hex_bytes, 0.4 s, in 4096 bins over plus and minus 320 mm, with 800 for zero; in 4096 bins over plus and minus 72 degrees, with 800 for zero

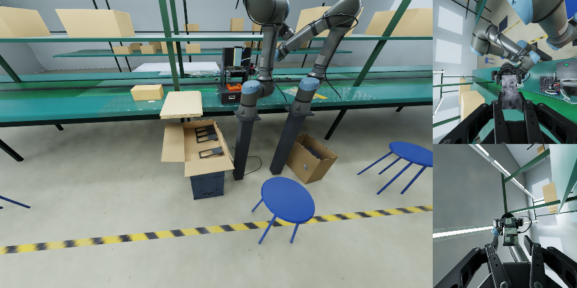R 364 -84 1340, -78 -59 18, -62 77 -14, 62. L 317 -116 1368, 78 62 -9, -62 77 -12, 39. Camera 1254, 0 63 78, 100 0 0

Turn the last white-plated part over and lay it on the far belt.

8027FB8487F47F67F8557800800800800800800FFF
